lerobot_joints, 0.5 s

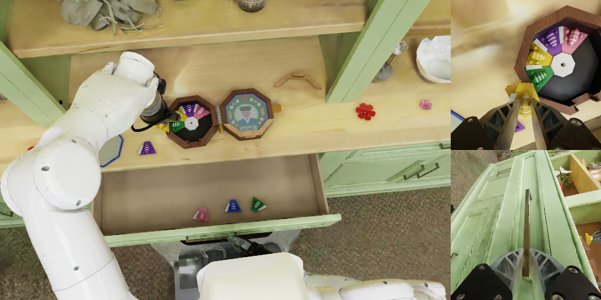R joints -95 -49 12 -78 -53 6 -48, 216 -1 66, 63 75 -19, 29 0 96, 9. L joints -26 -74 63 -68 -135 50 -7, 545 175 276, 12 -6 -99, -42 -91 0, 13. Camera 89 35 1233, 34 -4 -94, -11 -99 0
{"right_j1.pos": -95.5, "right_j2.pos": -48.8, "right_j3.pos": 12.0, "right_j4.pos": -77.6, "right_j5.pos": -53.0, "right_j6.pos": 6.2, "right_j7.pos": -47.7, "right_grip.pos": 11, "left_j1.pos": -26.4, "left_j2.pos": -73.8, "left_j3.pos": 63.5, "left_j4.pos": -67.9, "left_j5.pos": -134.6, "left_j6.pos": 50.2, "left_j7.pos": -7.5, "left_grip.pos": 15}

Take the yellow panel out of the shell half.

{"right_j1.pos": -95.7, "right_j2.pos": -48.6, "right_j3.pos": 11.7, "right_j4.pos": -77.8, "right_j5.pos": -53.2, "right_j6.pos": 6.0, "right_j7.pos": -48.0, "right_grip.pos": 0, "left_j1.pos": -19.2, "left_j2.pos": -72.1, "left_j3.pos": 70.0, "left_j4.pos": -58.6, "left_j5.pos": -159.0, "left_j6.pos": 47.9, "left_j7.pos": 8.0, "left_grip.pos": 0}
